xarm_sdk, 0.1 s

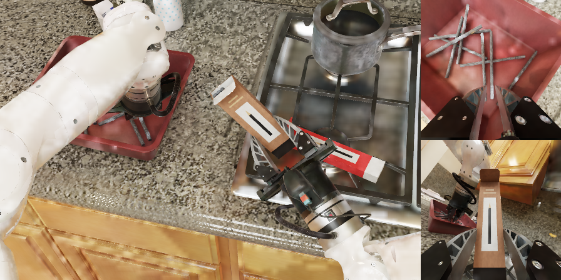R 534 -31 145, 78 56 26, 37 -76 53, 46. L 636 211 56, 32 17 -93, 42 -91 -2, 16. Camera -13 -19 839, 60 9 -79, 6 -100 -7
right.set_servo_cartesian([533.5, -30.6, 144.9, 63.6, -53.9, 147.6])
right.set_gripper_position(447)
left.set_servo_cartesian([636.4, 210.8, 56.4, -178.8, -21.4, 24.3])
left.set_gripper_position(160)

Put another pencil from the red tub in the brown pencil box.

right.set_servo_cartesian([533.5, -30.6, 145.0, 63.6, -53.9, 147.6])
right.set_gripper_position(305)
left.set_servo_cartesian([638.8, 210.7, 50.5, -179.5, -21.2, 25.4])
left.set_gripper_position(172)
